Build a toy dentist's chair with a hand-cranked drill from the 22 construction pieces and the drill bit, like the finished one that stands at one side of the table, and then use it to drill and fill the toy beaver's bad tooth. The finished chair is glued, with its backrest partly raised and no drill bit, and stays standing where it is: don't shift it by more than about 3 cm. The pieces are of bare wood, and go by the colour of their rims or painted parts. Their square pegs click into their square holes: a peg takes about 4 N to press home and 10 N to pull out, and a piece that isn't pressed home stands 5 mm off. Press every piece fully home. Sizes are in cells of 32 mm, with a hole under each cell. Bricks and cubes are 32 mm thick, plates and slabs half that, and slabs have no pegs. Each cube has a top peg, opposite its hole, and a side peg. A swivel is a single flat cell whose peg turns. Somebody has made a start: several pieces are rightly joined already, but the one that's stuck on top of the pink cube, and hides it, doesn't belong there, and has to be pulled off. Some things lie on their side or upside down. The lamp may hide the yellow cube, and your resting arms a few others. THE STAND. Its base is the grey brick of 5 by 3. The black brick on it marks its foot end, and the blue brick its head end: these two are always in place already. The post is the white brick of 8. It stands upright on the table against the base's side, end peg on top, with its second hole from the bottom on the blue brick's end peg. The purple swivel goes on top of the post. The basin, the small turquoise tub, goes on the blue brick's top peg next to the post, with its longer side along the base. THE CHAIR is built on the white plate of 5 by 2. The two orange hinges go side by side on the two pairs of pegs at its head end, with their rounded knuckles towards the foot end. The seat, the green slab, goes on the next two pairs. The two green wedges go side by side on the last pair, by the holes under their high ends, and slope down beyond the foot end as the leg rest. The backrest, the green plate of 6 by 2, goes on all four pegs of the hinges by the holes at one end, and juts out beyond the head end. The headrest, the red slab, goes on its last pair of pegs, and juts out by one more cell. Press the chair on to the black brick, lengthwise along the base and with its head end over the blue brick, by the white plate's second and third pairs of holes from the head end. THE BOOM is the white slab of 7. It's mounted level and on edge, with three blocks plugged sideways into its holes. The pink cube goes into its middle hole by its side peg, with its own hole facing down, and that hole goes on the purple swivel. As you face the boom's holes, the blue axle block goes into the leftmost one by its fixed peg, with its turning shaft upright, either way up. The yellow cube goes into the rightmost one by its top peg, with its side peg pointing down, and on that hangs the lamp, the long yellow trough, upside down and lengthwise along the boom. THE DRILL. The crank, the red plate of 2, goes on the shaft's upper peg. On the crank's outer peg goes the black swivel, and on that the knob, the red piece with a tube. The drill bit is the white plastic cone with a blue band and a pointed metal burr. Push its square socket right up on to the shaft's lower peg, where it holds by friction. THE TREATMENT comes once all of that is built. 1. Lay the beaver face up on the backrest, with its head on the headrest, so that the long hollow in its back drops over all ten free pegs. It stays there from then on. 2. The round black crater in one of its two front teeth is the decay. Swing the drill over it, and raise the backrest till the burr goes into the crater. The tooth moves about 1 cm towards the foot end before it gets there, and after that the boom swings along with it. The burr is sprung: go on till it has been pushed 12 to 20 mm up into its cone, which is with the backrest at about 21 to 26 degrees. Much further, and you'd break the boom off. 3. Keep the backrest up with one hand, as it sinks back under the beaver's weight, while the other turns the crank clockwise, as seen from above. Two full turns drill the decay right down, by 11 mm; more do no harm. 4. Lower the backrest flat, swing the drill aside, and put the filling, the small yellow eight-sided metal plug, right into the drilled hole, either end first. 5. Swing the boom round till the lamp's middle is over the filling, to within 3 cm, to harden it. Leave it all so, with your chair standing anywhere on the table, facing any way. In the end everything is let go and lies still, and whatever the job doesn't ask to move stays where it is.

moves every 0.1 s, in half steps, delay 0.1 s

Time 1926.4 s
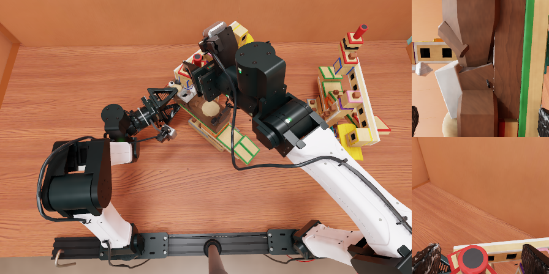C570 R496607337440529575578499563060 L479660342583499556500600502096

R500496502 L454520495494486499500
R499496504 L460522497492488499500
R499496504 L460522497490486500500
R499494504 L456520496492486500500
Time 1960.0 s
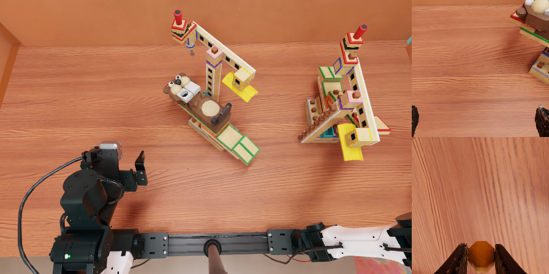C570 R667671287526585546485551415019 L448648295503553585600500497096

R535398574501472451490
R529398573501472451490
R523398572501474451490
R519396573503474452490
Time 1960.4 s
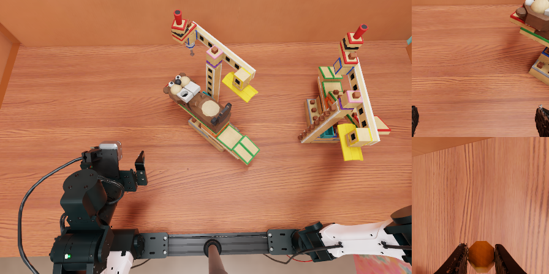C570 R670661301534578552508553416019 L448648295503553585600500497096

R513394572503476452490
R509390571505476452490
R506388568507478454490
R500384567507478454490
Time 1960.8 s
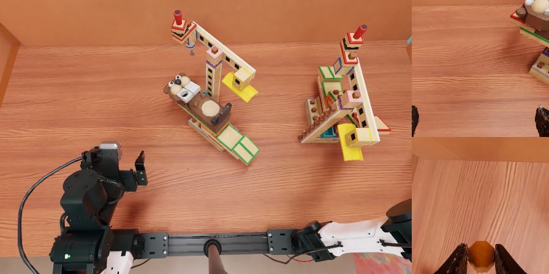C570 R670652314539570560530551420019 L448648295503553585600500497096

R496384566508480455490
R490384565508480455490
R486384563508482455490
R483380560510482455490
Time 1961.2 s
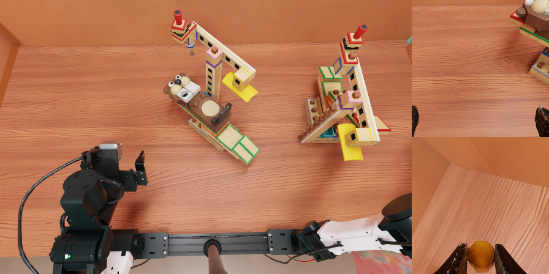C570 R668641327542560568549548427019 L448648295503553585600500497096

R479378557512482456490
R476378554512484456490
R470376553512484457490
R466374551514486458490
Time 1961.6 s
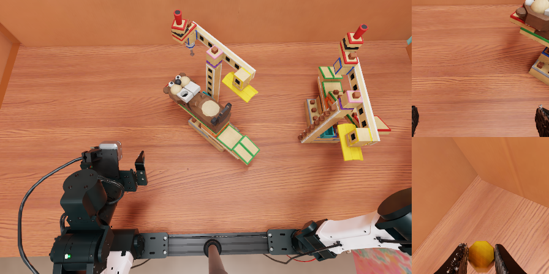C570 R663630338542550576564542436019 L448648295503553585600500497096

R464372548516486458490
R461374544516488458490
R458374541518488459490
R455372536518488461490
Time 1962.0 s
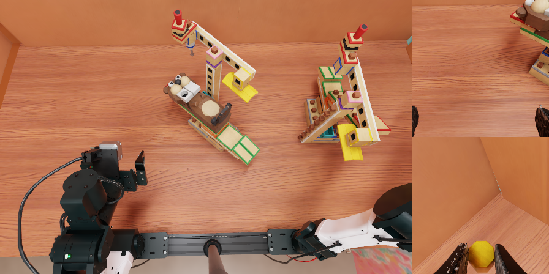C570 R657617349541538583577535446019 L448648295503553585600500497096

R451372532518488461490
R448370529520490461490
R446372527522490461490
R443374522521490463490
